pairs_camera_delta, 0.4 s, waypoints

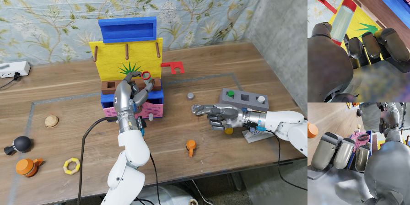R 165 39 708, -93 15 -33, 33 -7 -94, 41, tips -56 -135 236, -55 -187 237, -22 -139 139, -2 -145 134, 13 -153 127. L -23 -84 709, 65 -45 61, -75 -53 41, 28, tips -52 151 217, -53 192 218, -21 150 135, -3 156 126, 14 163 110. Camera 793, 0 -58 -82

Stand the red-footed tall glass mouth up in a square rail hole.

R: position x=+52 y=-13 z=+22 rotation rx=+8.2 ry=+7.7 rz=-4.8 grip=+3 index index_x=+0 index_y=+1 index_z=+0 | L: position x=+8 y=-30 z=+33 rotation rx=-2.2 ry=-4.4 rz=+0.4 grip=-28 index index_x=+0 index_y=+0 index_z=+0
